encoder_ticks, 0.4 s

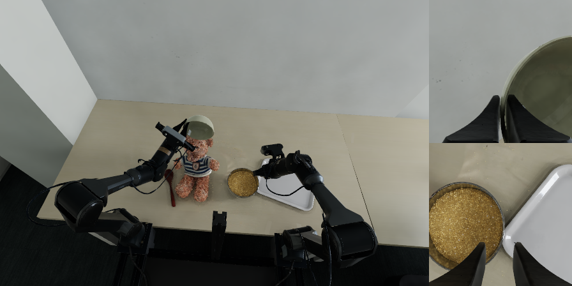R joints 17 68 -42 16 48 -13, 238 -196 154, 29 27 -92, 33 -93 -17, 24. L joints -30 75 -27 -11 -48 34, 345 130 302, 92 -37 8, -30 -85 -44, 5. Camera -195 -11 961, 57 3 -82, 7 -100 1
2238,2827,1565,2233,2594,1903,24,1703,2897,1735,1919,1498,2440,5

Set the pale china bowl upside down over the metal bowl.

2240,2827,1566,2223,2602,1900,24,1678,2900,1748,1927,1438,2463,0
